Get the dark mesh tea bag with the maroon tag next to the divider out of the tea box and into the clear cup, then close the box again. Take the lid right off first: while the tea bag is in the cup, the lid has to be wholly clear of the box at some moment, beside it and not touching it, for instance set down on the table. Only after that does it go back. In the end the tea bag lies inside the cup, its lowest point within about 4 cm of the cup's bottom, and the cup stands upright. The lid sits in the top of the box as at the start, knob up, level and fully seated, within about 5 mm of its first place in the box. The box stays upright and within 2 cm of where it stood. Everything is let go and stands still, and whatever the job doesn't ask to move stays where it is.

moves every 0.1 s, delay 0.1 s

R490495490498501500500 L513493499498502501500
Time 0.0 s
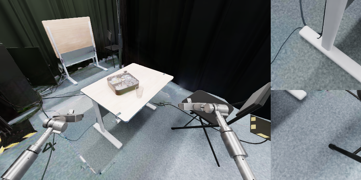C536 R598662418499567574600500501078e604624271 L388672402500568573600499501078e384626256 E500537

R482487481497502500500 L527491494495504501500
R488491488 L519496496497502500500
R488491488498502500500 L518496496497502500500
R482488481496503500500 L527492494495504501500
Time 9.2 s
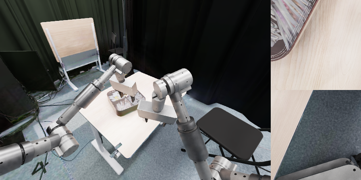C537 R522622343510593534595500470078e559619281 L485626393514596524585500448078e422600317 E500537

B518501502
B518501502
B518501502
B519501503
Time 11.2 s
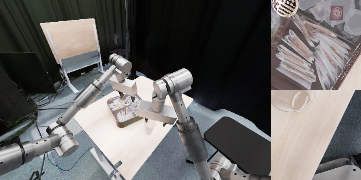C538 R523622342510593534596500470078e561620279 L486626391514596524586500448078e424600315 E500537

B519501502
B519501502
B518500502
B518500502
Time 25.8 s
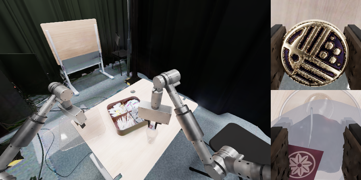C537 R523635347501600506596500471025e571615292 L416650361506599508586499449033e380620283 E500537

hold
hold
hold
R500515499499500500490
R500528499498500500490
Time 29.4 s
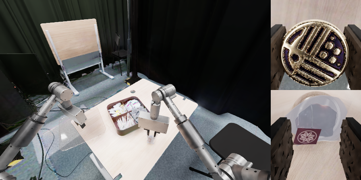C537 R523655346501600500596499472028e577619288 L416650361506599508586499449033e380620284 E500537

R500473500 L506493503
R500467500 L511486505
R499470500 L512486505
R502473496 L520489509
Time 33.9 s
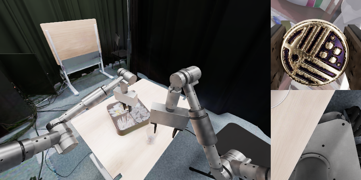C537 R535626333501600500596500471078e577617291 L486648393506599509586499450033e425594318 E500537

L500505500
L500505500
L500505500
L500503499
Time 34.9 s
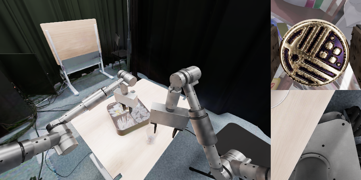C537 R535626333501600500596500471078e577617291 L486651393506599509587499450055e425595318 E500537

L500501500500500500511
hold
hold
hold
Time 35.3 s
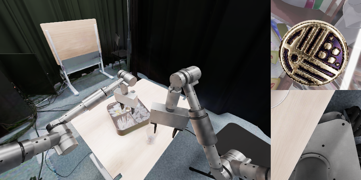C537 R535626333501600500596500471078e577617291 L486651393506599509586499450077e425595318 E500537

hold
L500495500501500499500
L500490500502500499500
L499476500505500497500
L499464499508500495500
L497458495510500494500
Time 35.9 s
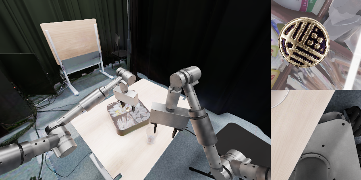C537 R535626333501600500596500471078e577617291 L488643392510598515586499449077e423597316 E500537

L494455491511500494500
L494463491509500495500
L494473492506500496500
L496487496503500498500
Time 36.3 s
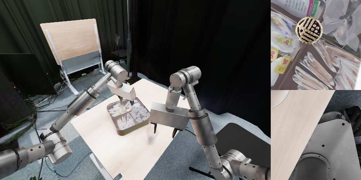C537 R535626333501600500596500471078e577617291 L486625389518594529586499448077e419602313 E500537

L499498500
hold
hold
hold
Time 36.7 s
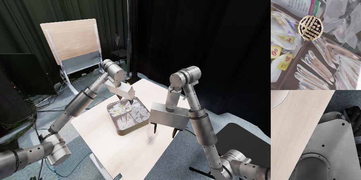C537 R535626333501600500596500471078e577617291 L485623388519593531586499448077e418603312 E500537

hold
hold
hold
hold
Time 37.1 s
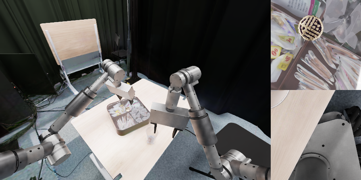C537 R535626333501600500596500471078e577617291 L485623388519593531586499448077e418603312 E500537

hold
hold
hold
hold
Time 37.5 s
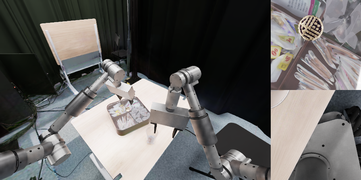C537 R535626333501600500596500471078e577617291 L485623388519593531586499448077e418603312 E500537

hold
hold
hold
hold
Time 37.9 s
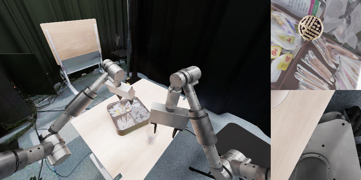C537 R535626333501600500596500471078e577617291 L485623388519593531586499448077e418603312 E500537

done
